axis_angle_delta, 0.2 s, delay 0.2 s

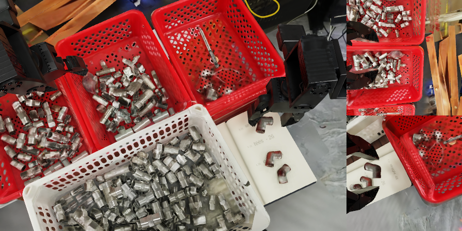R 359 -224 101, -5 5 -100, -17 -98 -4, 36. L 502 208 185, 31 -12 -94, 25 -95 21, 31. Camera 164 31 806, 33 -5 -94, -16 -99 0

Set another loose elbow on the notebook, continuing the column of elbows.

right position: -2.2 -1.0 -3.4; rotation: -0.07 0.24 0.97 1.9; gripper: 0.0
left position: 0.0 0.0 0.0; gripper: 3.2
